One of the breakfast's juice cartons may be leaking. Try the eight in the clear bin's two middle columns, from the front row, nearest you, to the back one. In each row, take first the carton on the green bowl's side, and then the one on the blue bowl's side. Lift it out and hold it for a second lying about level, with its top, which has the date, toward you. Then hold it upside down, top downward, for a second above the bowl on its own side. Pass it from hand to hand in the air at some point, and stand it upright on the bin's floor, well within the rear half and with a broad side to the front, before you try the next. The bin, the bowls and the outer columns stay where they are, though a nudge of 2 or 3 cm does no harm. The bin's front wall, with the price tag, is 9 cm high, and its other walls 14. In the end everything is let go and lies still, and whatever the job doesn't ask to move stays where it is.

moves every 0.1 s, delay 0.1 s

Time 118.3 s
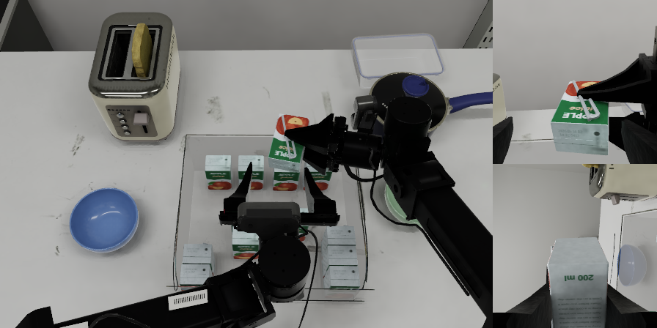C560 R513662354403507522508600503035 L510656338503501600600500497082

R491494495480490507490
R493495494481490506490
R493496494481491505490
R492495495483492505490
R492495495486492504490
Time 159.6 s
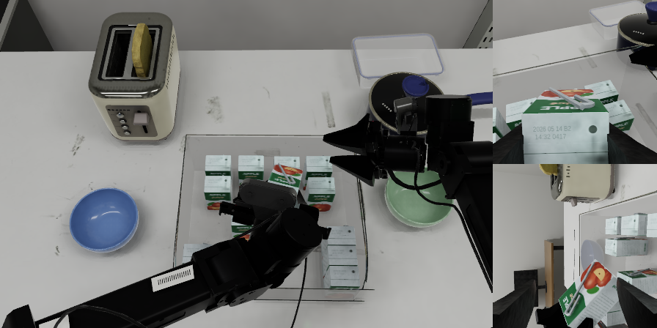C560 R530666351407528525529596501069 L513674339521541589597505475050

R487489499499495511500 L496471511524493493490
R489490499498495510500 L496473509523493493490
R490491500498495509500 L496475507522493493490
R491493499499495508500 L498480505520493494490
R492494499499494508500 L498482503518493494490
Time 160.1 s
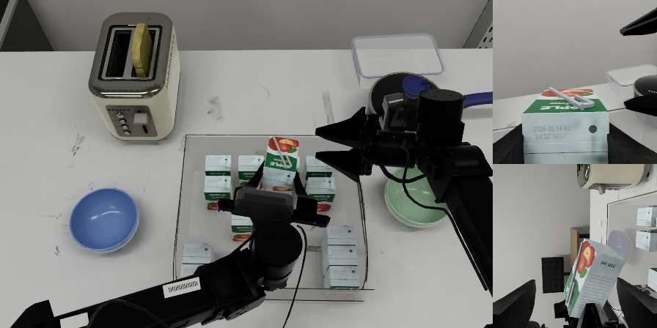C560 R525662351402513517514599500069 L511667344514508599599506485050

R493494499498494508500 L498482502518494494490
R493495499498493507500 L497482501518494494490
R492495499499492506500 L497483500516495495490
R492496499499491506500 L497484500515496496490
R495496499500494504500 L498488499510498497490
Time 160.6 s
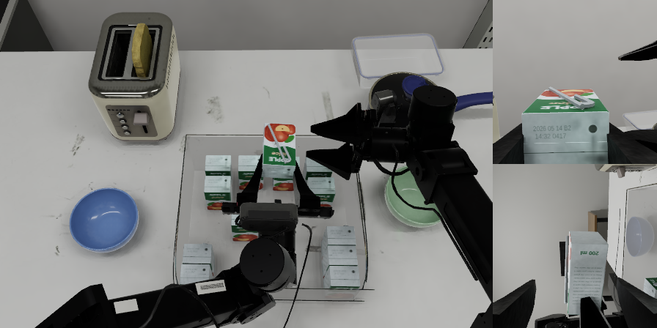C560 R522660351400503506502600498069 L511662345504482598600503496050

R498497499 L500491499505500498490
L501493499502501498490
L502495500
L501496500
L502496500
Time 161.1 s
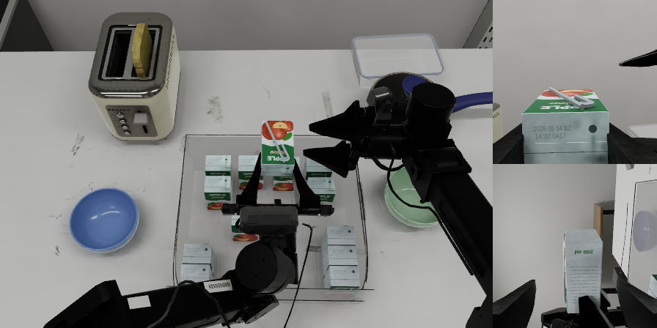C560 R521659351400500503500600499069 L510660345502477597600502499050

L502496499
L502496499
L501497500
L500498500
hold
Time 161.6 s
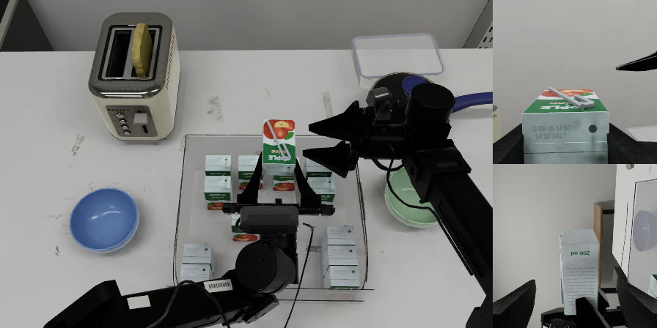C560 R521659351400500502500600499069 L510660345503477597600501498050

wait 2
R490500499
R480500498499500500500
R473499500
R472498503
R478499504499502500488
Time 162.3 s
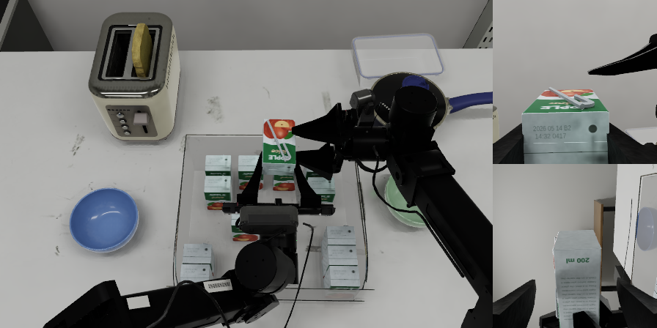C560 R513660349400500501500600498069 L510659345503476597600501497050

R485498503500502500488
R494497503501502500461
R498498503501502500466
R500498503500501500481
R500499502500501500489
